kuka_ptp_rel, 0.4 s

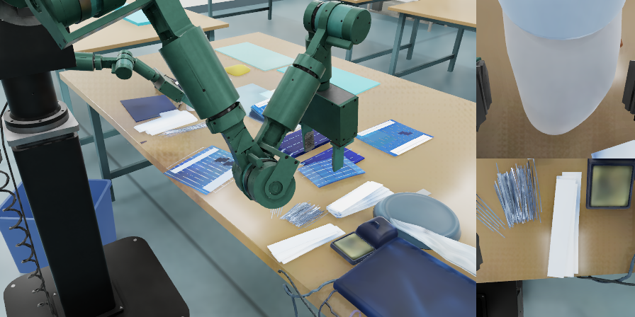R joints -77 63 114 -120 32 128 9, 430 -436 231, 21 4 -98, 2 -100 -4, 80. L joints 80 91 -83 -74 17 39 -25, 509 370 37, 73 -9 -67, -13 -99 -1, 67. Camera -124 -987 681, 45 73 -52, 85 -53 0

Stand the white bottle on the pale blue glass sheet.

R: GRIP(79.3)
L: PTP_REL {A1 0.12, A2 -0.26, A3 0.12, A4 -0.11, A5 -0.52, A6 -0.30, A7 0.16}
L: GRIP(32.9)
